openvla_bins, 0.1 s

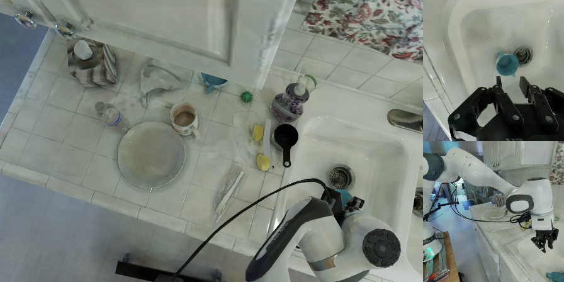R 382 221 887, 20 8 98, 43 -90 -2, 39. Camera 1191, 0 -22 -97

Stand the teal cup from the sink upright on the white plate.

133 130 136 129 129 130 114
